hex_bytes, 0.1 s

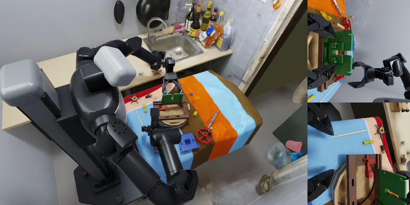R -5 1067 561, -5 81 58, 100 2 6, 92. L 119 1004 747, 7 26 -96, -100 0 -7, 70. Camera 1146, 0 82 57, 100 0 0

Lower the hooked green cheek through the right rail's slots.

8008008008008008000048017F97B9800800800409
